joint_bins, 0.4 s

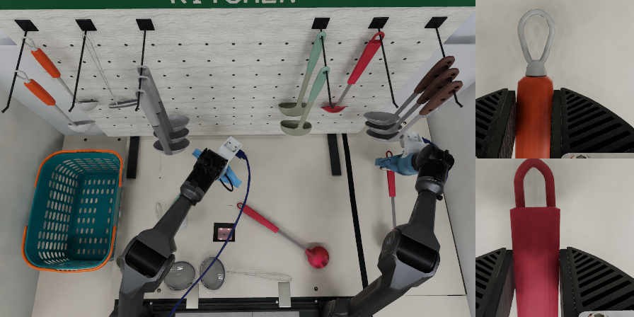R joints -30 121 -105 5 65 -23, 431 -509 71, 23 -6 -97, -14 -99 3, 24. L joints -33 123 -110 6 69 5, 432 47 71, 23 -3 -97, -61 -78 -12, 18. Camera 148 4 1021, 32 -2 -95, -2 -100 1

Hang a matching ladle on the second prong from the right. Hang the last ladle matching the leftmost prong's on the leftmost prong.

128 128 128 129 128 127 0 128 126 131 128 126 127 0
